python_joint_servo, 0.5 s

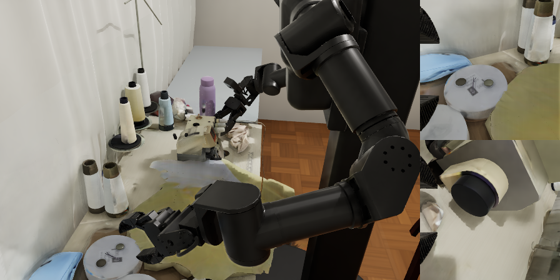R joints 32 -25 -18 -90 -1 -6 52, 276 -340 44, 56 54 -63, 70 -72 0, 53. L joints 35 42 32 -98 -48 -40 -25, 364 434 179, 71 -31 -64, -58 26 -77, 63. Camera 107 989 799, 12 -85 -51, -99 -15 0
right.servo_j([0.565, -0.437, -0.313, -1.574, -0.025, -0.109, 0.913])
right.gripper.move(0.053)
left.servo_j([0.615, 0.729, 0.556, -1.718, -0.842, -0.697, -0.430])
left.gripper.move(0.063)

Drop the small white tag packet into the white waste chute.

right.servo_j([0.534, -0.447, -0.315, -1.516, -0.044, -0.150, 0.929])
right.gripper.move(0.056)
